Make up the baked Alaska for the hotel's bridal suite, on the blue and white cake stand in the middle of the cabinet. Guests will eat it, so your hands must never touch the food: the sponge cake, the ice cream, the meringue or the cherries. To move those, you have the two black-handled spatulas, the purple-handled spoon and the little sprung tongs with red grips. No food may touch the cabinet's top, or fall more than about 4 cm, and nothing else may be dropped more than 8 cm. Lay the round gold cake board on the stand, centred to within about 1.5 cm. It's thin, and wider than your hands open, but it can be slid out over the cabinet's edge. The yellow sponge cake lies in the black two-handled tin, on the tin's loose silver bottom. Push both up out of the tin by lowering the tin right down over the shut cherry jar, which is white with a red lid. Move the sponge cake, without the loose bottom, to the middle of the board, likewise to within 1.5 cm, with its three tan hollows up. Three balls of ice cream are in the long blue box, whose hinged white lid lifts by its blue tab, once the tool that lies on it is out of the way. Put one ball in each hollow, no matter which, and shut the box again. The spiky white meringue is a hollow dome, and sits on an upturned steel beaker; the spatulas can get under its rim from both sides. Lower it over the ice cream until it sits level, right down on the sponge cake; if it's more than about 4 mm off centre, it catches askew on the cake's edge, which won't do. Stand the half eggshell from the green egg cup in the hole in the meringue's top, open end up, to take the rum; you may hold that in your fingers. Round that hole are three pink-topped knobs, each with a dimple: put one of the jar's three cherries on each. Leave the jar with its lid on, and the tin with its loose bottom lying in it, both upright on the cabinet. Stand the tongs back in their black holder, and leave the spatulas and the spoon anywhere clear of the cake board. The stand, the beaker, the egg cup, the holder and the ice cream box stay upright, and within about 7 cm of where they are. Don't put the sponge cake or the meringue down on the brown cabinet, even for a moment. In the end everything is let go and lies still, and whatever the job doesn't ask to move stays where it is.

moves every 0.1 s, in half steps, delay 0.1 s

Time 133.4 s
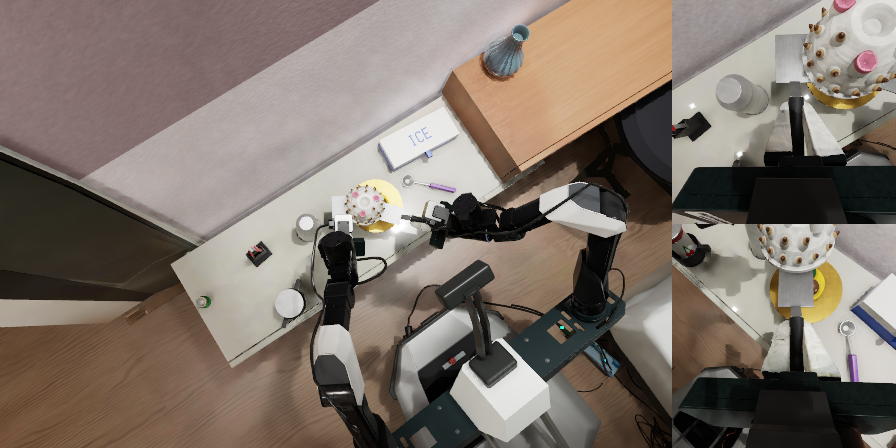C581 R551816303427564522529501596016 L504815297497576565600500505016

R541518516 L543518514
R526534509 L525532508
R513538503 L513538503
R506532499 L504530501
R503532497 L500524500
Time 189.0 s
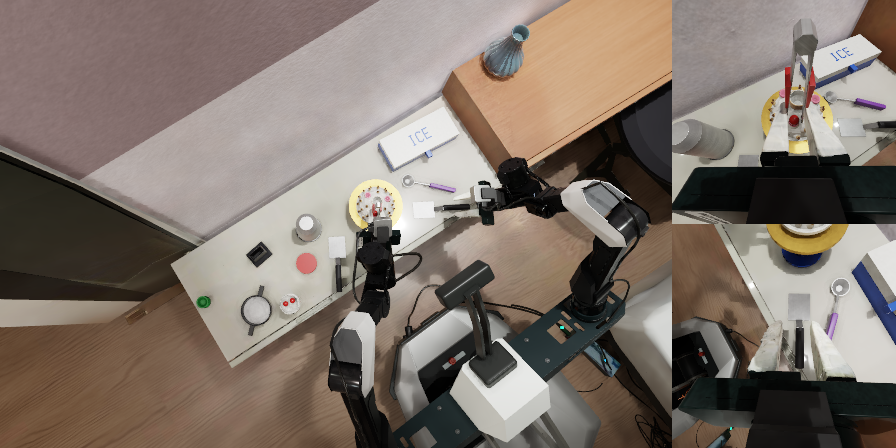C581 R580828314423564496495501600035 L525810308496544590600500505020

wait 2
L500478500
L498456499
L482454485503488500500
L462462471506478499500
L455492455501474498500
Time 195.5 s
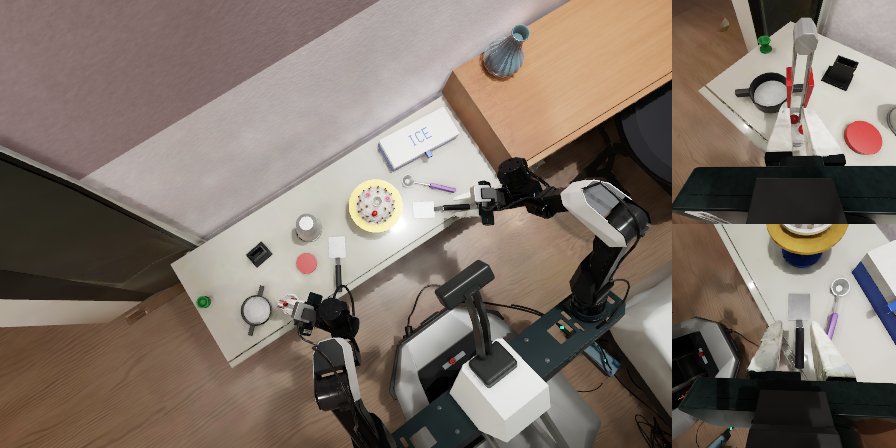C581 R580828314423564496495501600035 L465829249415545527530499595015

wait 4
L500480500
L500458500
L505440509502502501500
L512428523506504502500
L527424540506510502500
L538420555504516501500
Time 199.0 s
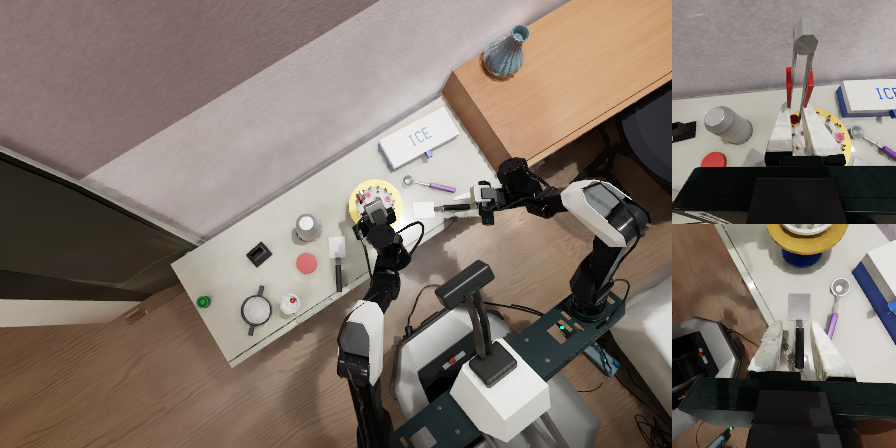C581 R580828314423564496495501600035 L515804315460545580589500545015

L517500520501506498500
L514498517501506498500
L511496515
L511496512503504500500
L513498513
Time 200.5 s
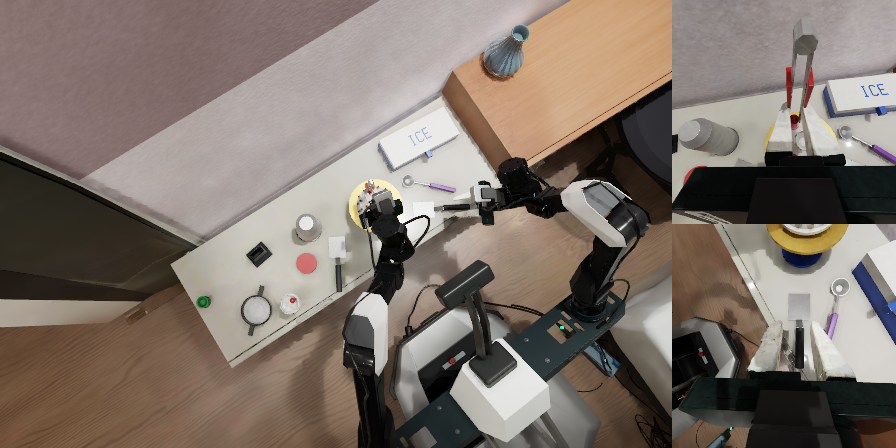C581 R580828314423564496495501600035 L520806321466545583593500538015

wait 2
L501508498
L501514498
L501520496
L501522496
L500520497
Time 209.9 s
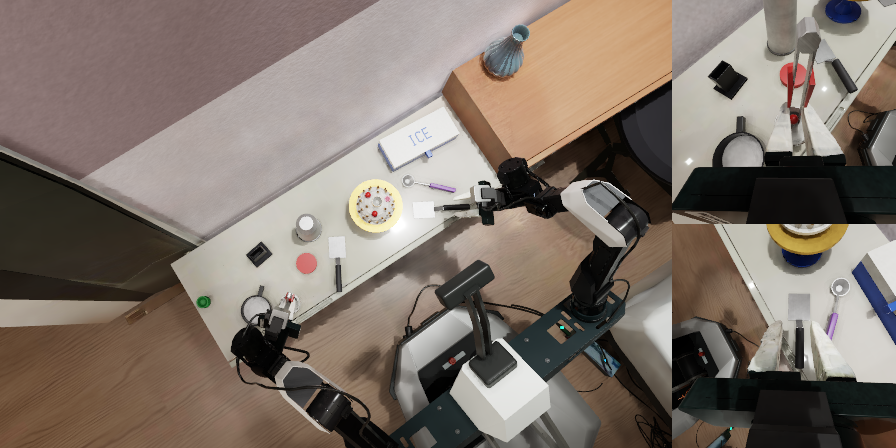C581 R580828314423564496495501600035 L470828251526556579596496471015

L506424518505504507500
L520414532506506505500
L534412544507506504500
L543406551509508502500
L546404551509510502500
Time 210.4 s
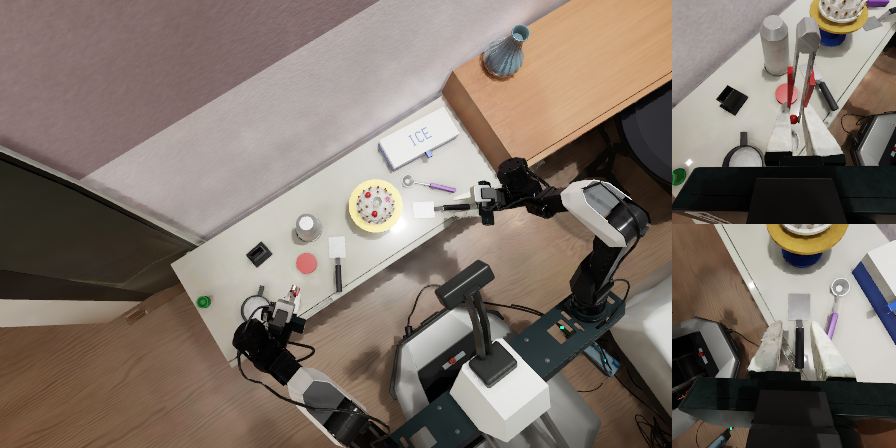C581 R580828314423564496495501600035 L475813257527555579595498468015

L548408555507510501500
L551412558507510501500
L554432557507510501500
L554450557507510501500
L547464547506510499500
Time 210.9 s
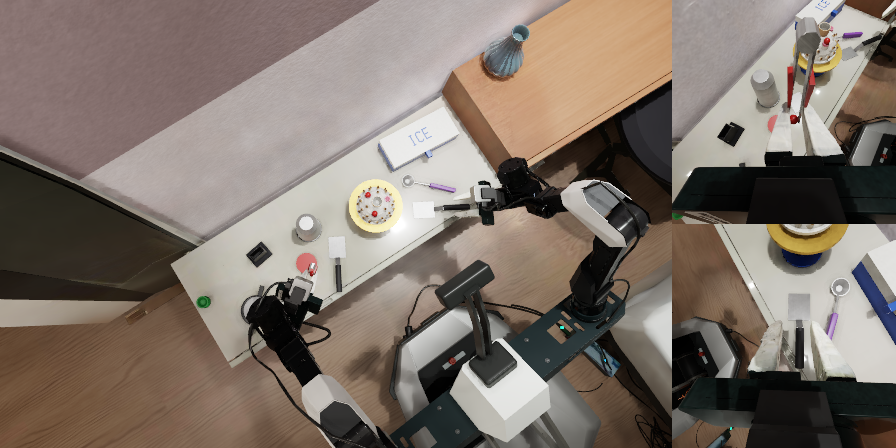C581 R580828314423564496495501600035 L486797270532554578593499462015

L546476548507510498500
L549486554507510498500
L547490550507510498500
L549488551507508498500
L551486555507508498500
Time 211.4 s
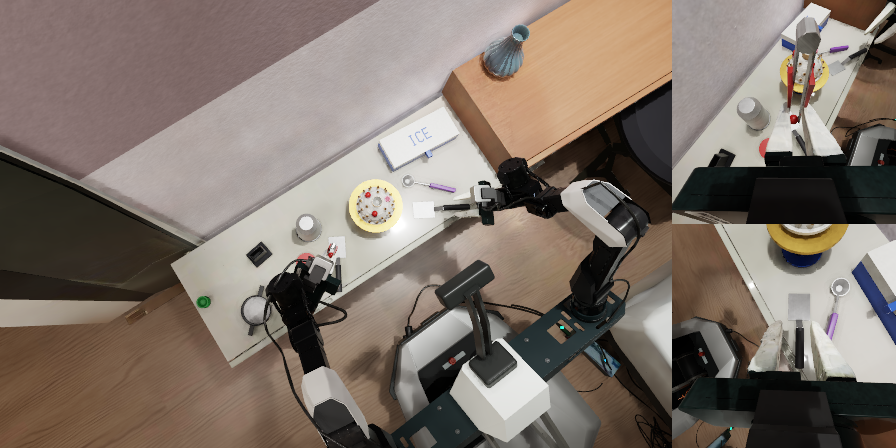C581 R580828314423564496495501600035 L498795281538552576590499456015

L549486551507508498500
L549490551505508497500
L551490555505508497500
L547490550505508497500
L547496550504508498500
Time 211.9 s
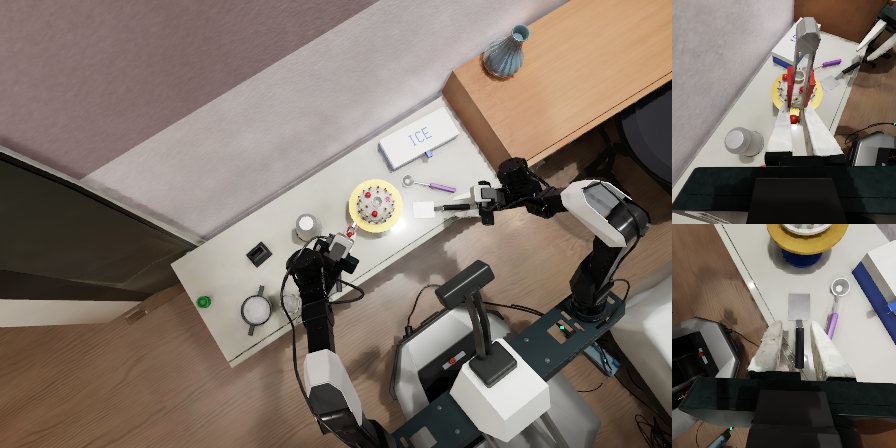C581 R580828314423564496495501600035 L509794293543550575587500451015

L548500552506508499500
L544500550507508498500
L544510547505508497500
L544514550506508499500
L540516546506508499500
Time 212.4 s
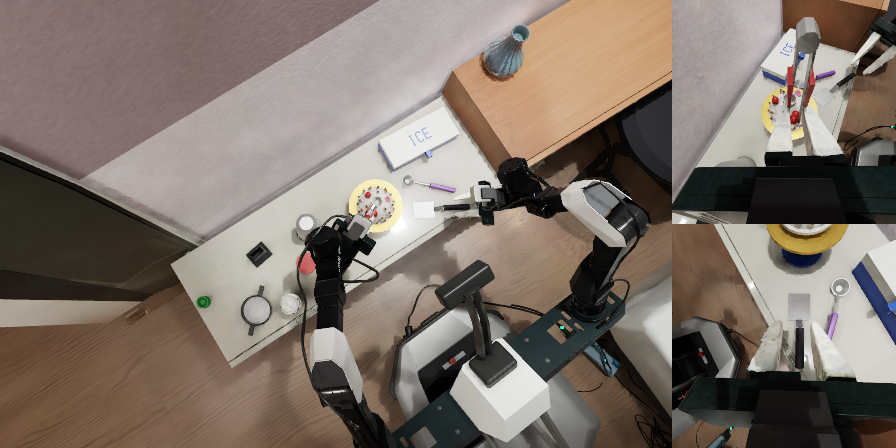C581 R580828314423564496495501600035 L522797305548548573583500445015

L538518542504506498500
L531514538504504498500
L527510533504504498500
L520508527504504498500
L513502521
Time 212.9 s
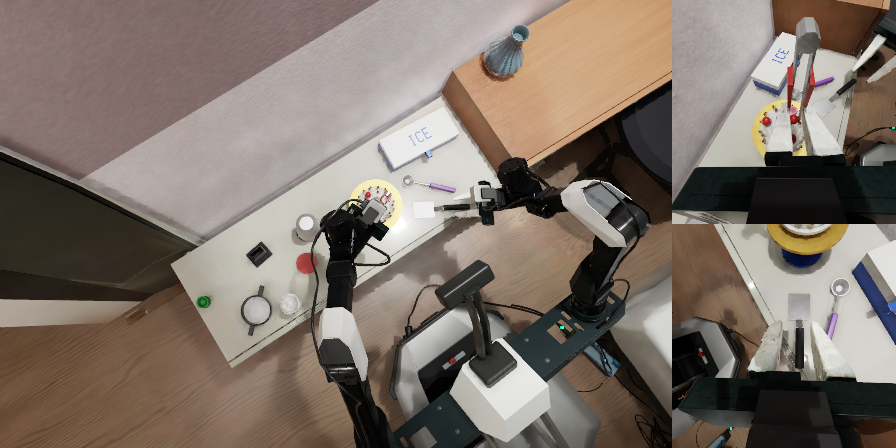C581 R580828314423564496495501600035 L530803313552548571581499441015

L509498518
L509496515506502499500
L507496514
L507498514
L507496514
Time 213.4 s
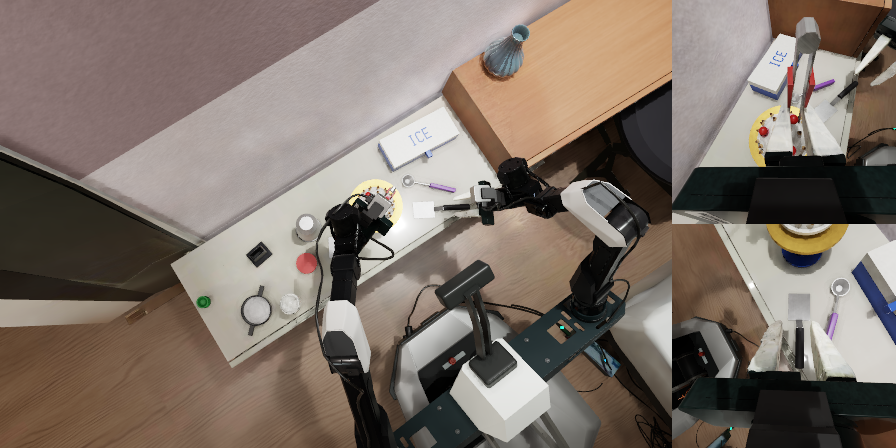C581 R580828314423564496495501600035 L532805316553547571580500440015

L505496512
L502494510504502498500
L501492506
L496490505
L495486503
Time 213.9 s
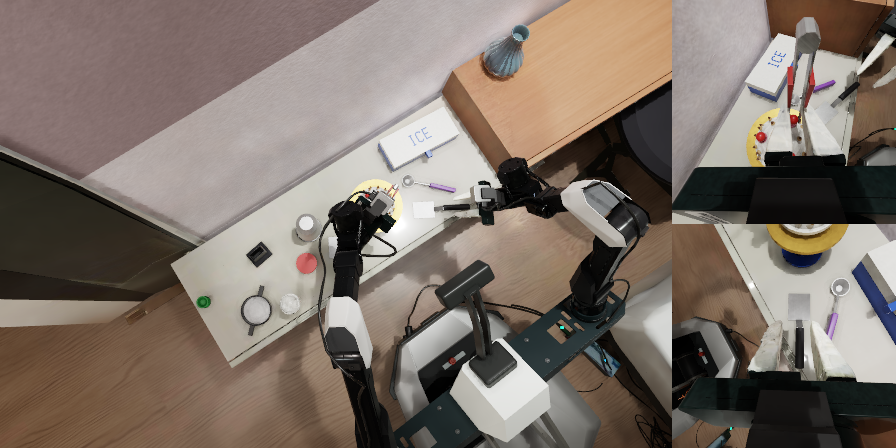C581 R580828314423564496495501600035 L534807318553547570580500440015

L495486503
L495488503
L496492502
L497494500
L499496502
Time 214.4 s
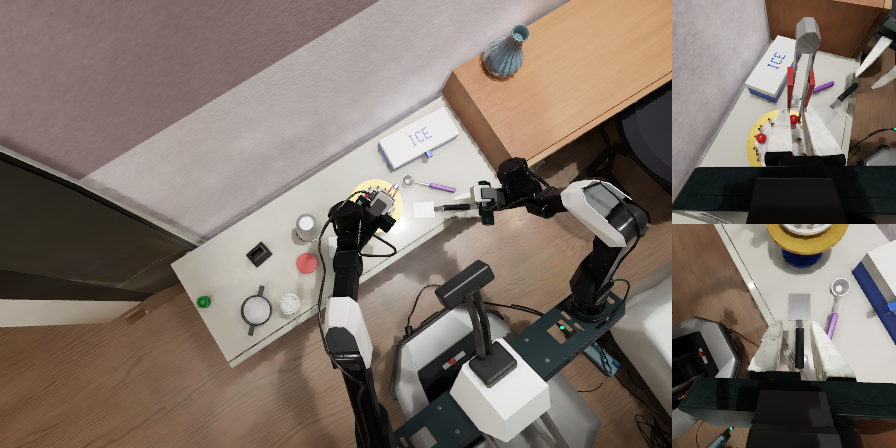C581 R580828314423564496495501600035 L534806318554546570579500439015

L497496500
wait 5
L500508500
L499514502
L499518502
L500518500
L503520500
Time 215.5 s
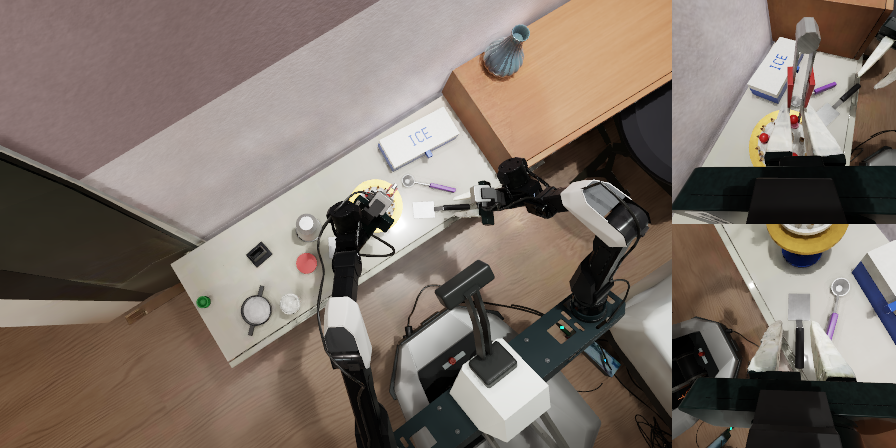C581 R580828314423564496495501600035 L533807318554545571580501439015

L503522500
L503518500
L503512500
L503506500
L502504501
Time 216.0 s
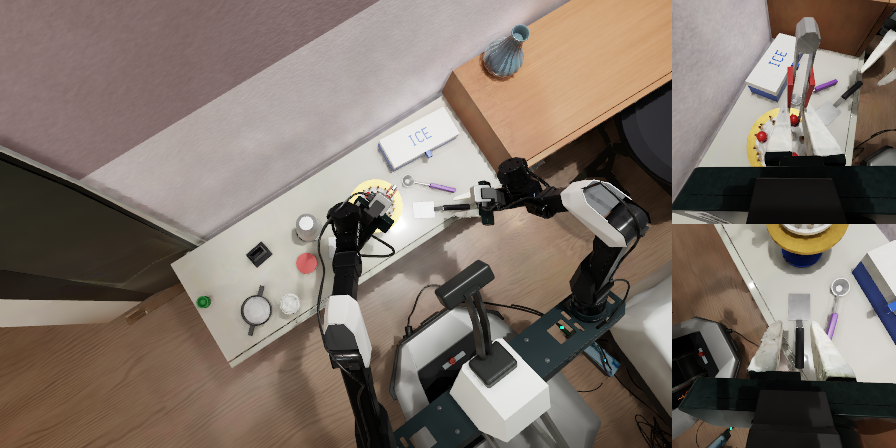C581 R580828314423564496495501600035 L533809318554545571580501439015

L500504500
L502506501
L500504500
hold
hold
hold
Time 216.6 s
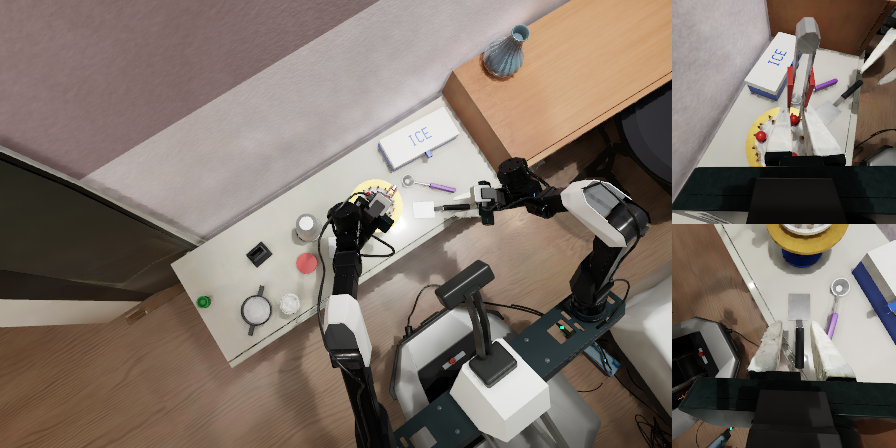C581 R580828314423564496495501600035 L533810318554546571579500439015

L500500500500500500505
L500500500500500500505
hold
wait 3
L500478500
L500456500
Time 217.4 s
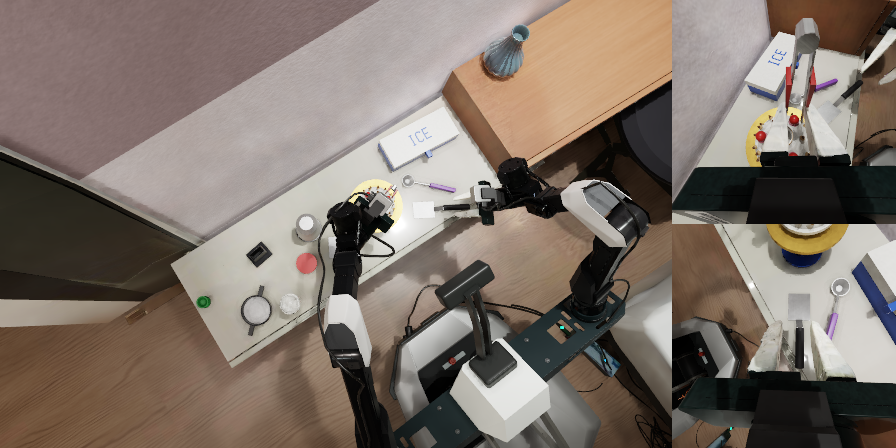C581 R580828314423564496495501600035 L533810318554546570579500439020

L478448495503490500500
L461448488503480500500
L441460477503474500500
L431470474503470500500
L439484476500474500500
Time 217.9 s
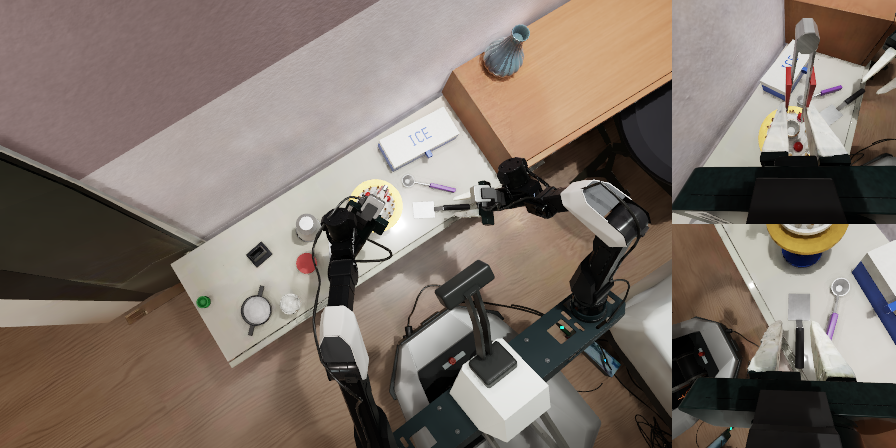C581 R580828314423564496495501600035 L525800315545544577586500450020

L442486476500476500500
L434486474500472500500
L442488476499474502500
L439486476500474500500
L434490474501470498500
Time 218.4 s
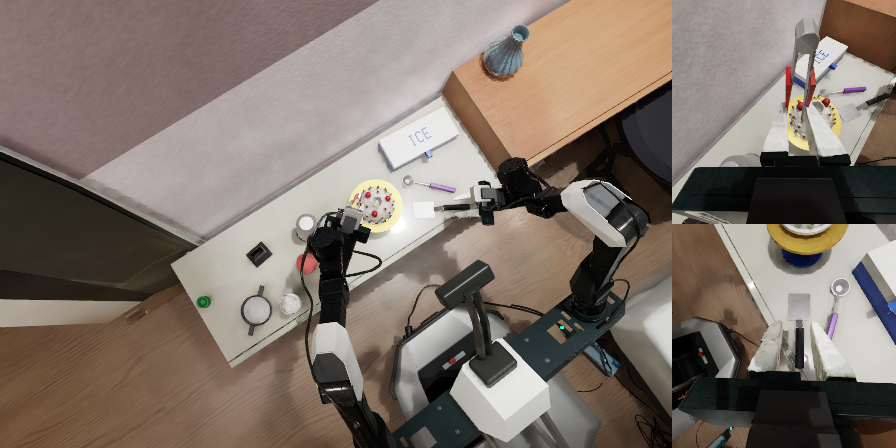C581 R580828314423564496495501600035 L511797310527545585595500469020

L439496476500474500500
L442494476500474500500
L434496474500470500500
L442498476502476501500
L439496476502474501500
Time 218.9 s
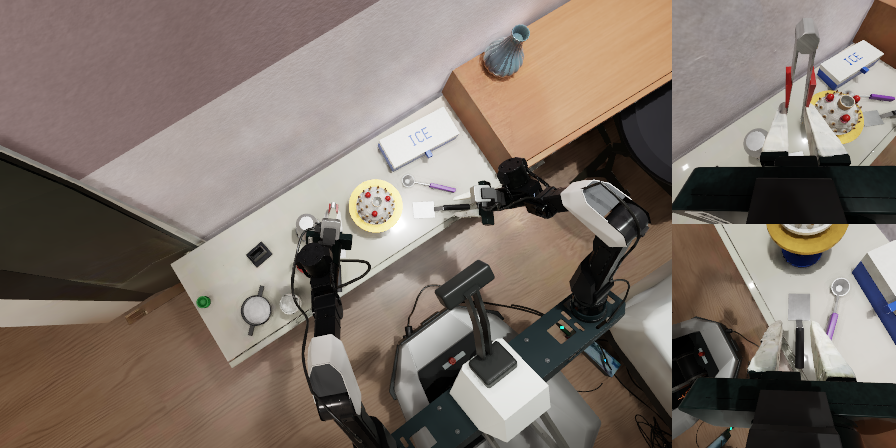C581 R580828314423564496495501600035 L495796304506544590600500494020

L432500472500470500500
L442498476500474500500
L441496477500474500500
L434498474501470498500
L441498477502474501500
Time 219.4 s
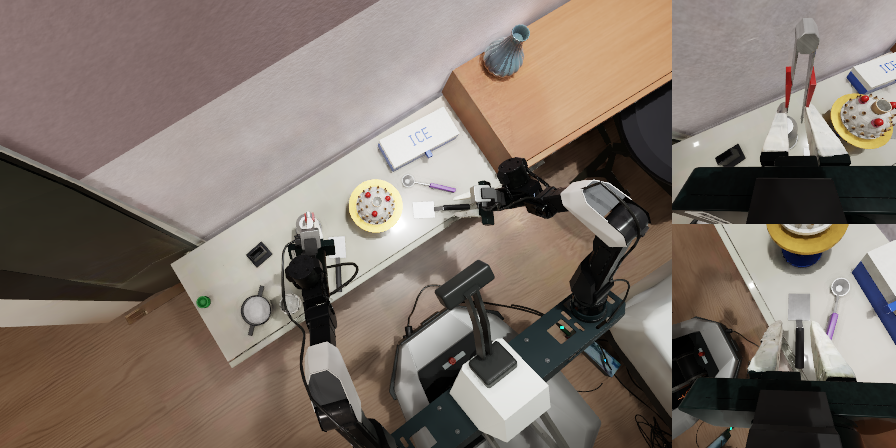C581 R580828314423564496495501600035 L480797298485544589599499517020

L442506476500476500500
L436514473500472500500
L441516474499474502500
L448530478500476500500
L445542478501476498500
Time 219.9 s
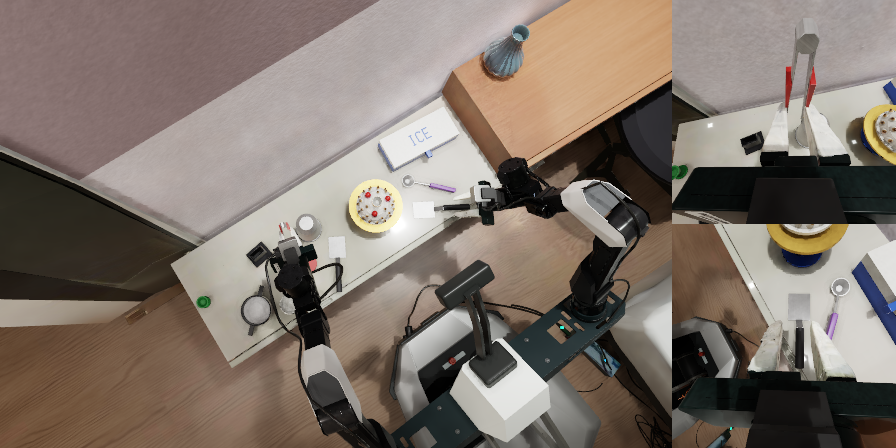C581 R580828314423564496495501600035 L467799293469543585594499535020

L445554475498476499500
L449562476496478499500
L453562479498478499500
L454564480498478499500
L458564481498482499500
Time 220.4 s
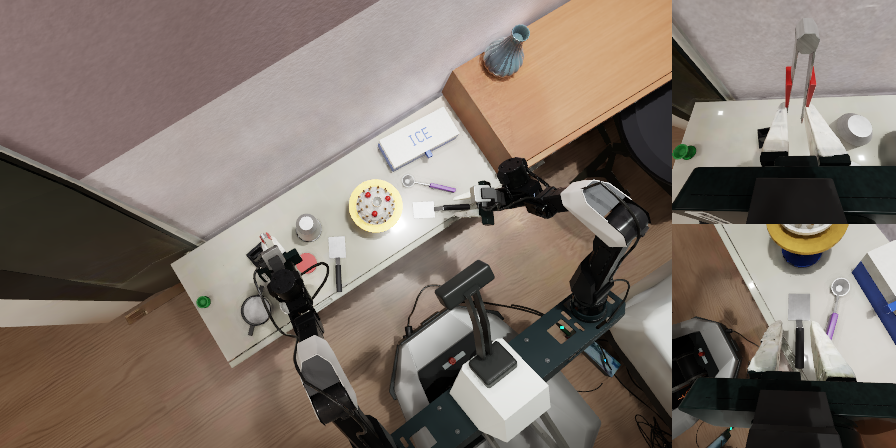C581 R580828314423564496495501600035 L455810288454543577585498552020

L464554483498484499500
L470542486500486500500
L478532489500488500500
L480526489500490500500
L488518493
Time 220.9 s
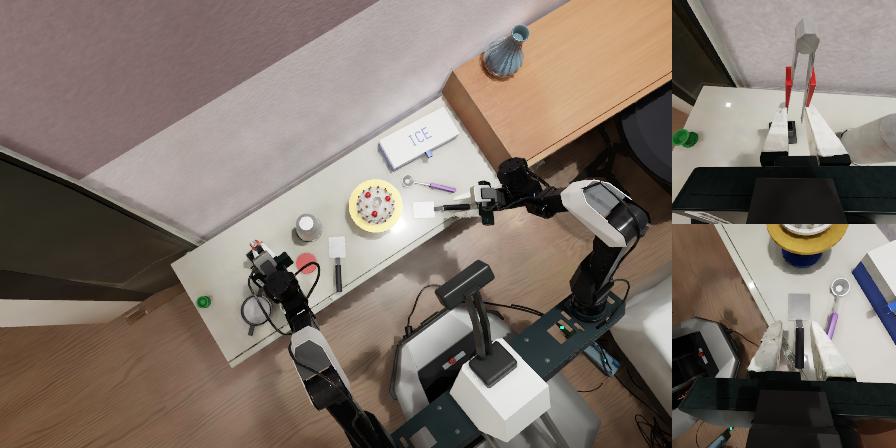C581 R580828314423564496495501600035 L448821285445543572579498561020

L489514494500494500500
L488512495
L488514495500494500500
L488516495500494500500
L488514495
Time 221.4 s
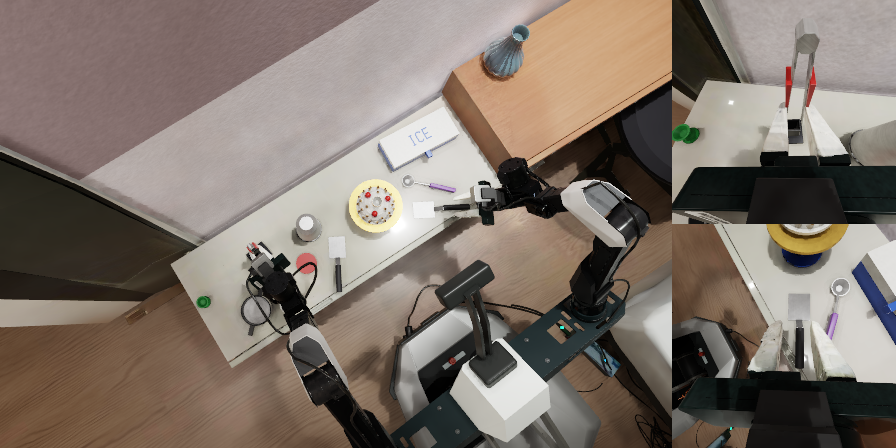C581 R580828314423564496495501600035 L446824284443544570577498564020

L488512495500494500500
L493506496
hold
hold
hold
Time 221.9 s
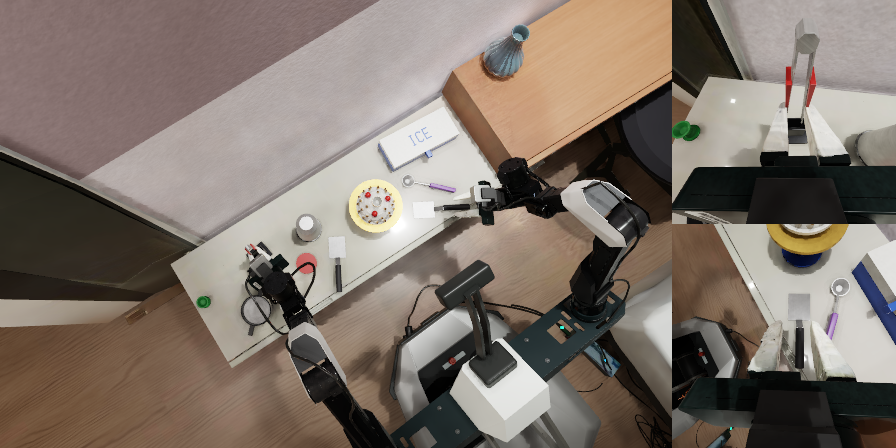C581 R580828314423564496495501600035 L444826283442544568576499565020

L500510497
L502522494500498500500
L504532493
L504532495
L501530498
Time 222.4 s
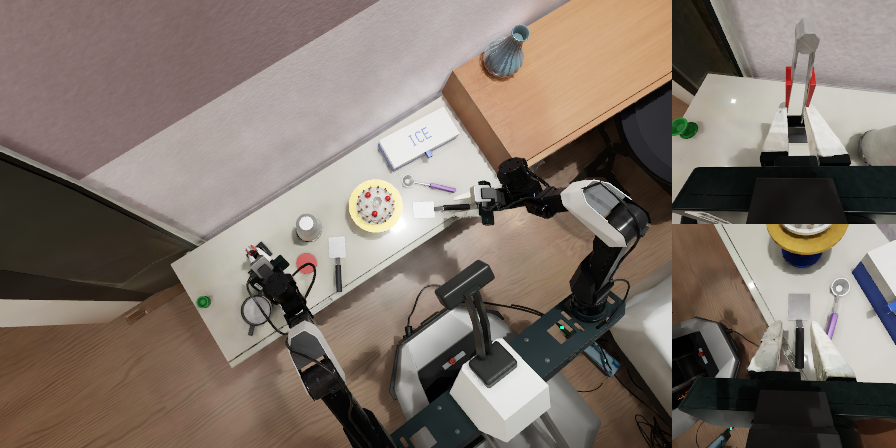C581 R580828314423564496495501600035 L444829283441543568575499566020

L501532498
L501534498
L501530498
L501524498
L500514497
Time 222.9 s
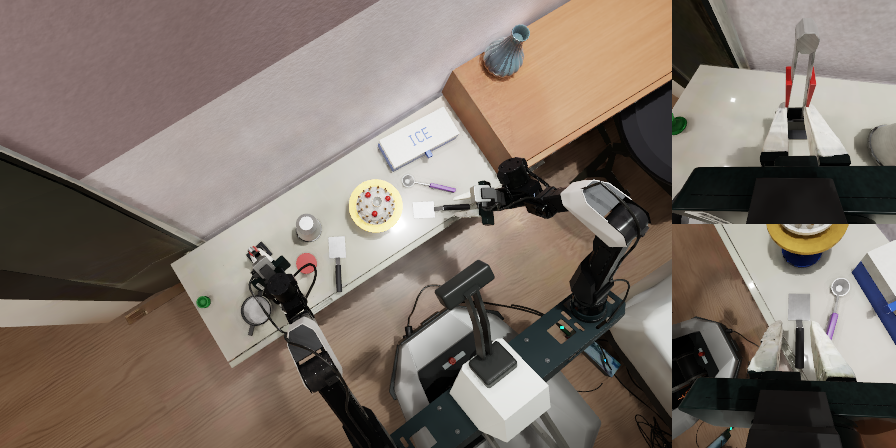C581 R580828314423564496495501600035 L444836283441543568575499566020

L500514497
L498516499
L498520499
L501518498
L500510500
